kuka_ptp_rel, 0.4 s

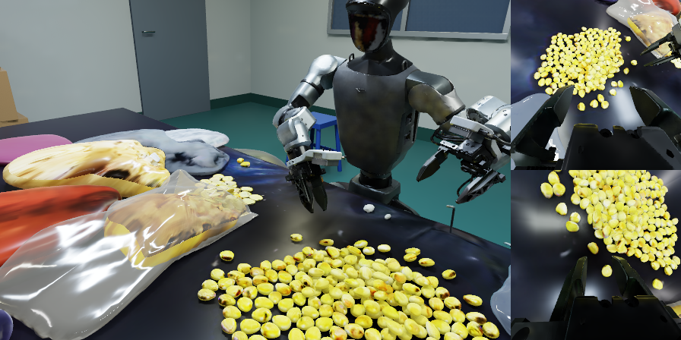R joints -67 -11 41 6 -7 51 55, 307 87 75, 19 63 -75, 98 -5 21, 35. L joints -4 48 54 -42 1 86 -83, 217 286 163, 75 -30 -59, -33 -94 5, 82. Camera 847 510 438, -61 -69 -38, -75 66 0

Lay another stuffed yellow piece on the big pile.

R: PTP_REL {A1 2.52, A2 -11.71, A3 -0.50, A4 -8.11, A5 1.25, A6 -2.83, A7 7.26}
R: GRIP(36.1)
